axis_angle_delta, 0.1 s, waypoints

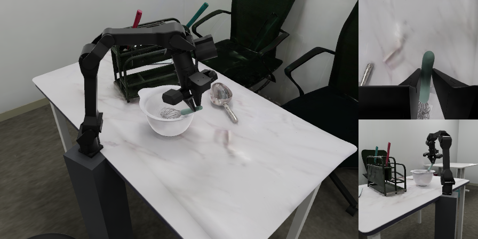R 315 193 197, 32 1 -95, -30 -95 -11, 13. Camera 714 -542 821, -41 66 -63, 85 53 0

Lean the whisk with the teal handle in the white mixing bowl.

position: 0.0 -0.1 0.0; rotation: 0.70 0.69 -0.18 0.7; gripper: 4.0
